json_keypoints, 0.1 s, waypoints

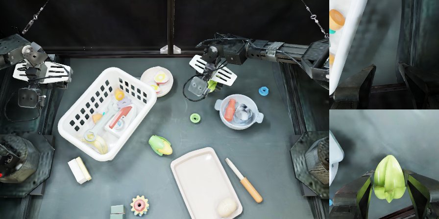R 271 -136 38, -1 -2 -100, 58 82 -2, 41. L 206 347 137, 6 1 -100, 6 100 1, 35. Camera -222 7 851, 44 1 -90, 1 -100 -1
{"right": {"points": [272.1, -133.8, 157.8, 253.4, -161.1, 38.4, 288.8, -110.9, 37.2]}, "left": {"points": [199.4, 346.0, 256.3, 208.2, 374.1, 136.8, 204.8, 319.1, 136.3]}}

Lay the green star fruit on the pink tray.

{"right": {"points": [222.7, -107.0, 207.1, 206.2, -127.5, 87.0, 240.4, -86.0, 87.3]}, "left": {"points": [200.0, 346.8, 256.2, 209.1, 375.0, 136.6, 205.6, 319.2, 136.2]}}
